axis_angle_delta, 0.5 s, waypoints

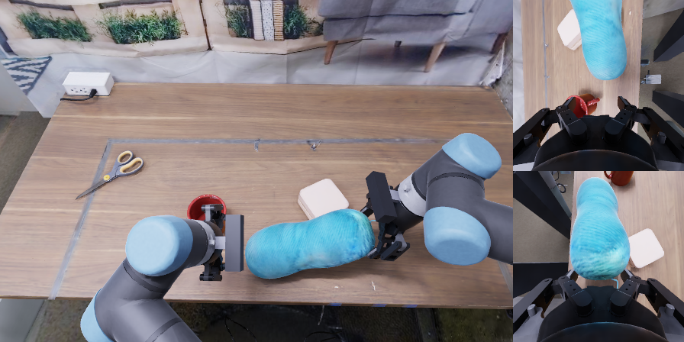R 411 -189 119, -1 31 -95, 100 2 0, 85. L 390 119 127, 41 -20 -89, -91 -1 -42, 85. Camera 91 47 795, 58 0 -81, 1 -100 0

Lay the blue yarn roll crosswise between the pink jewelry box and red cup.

right position: -0.1 -0.5 3.6; rotation: -0.61 -0.74 -0.28 0.3; gripper: 8.5
left position: -0.1 0.4 3.6; rotation: -0.32 -0.70 0.64 0.3
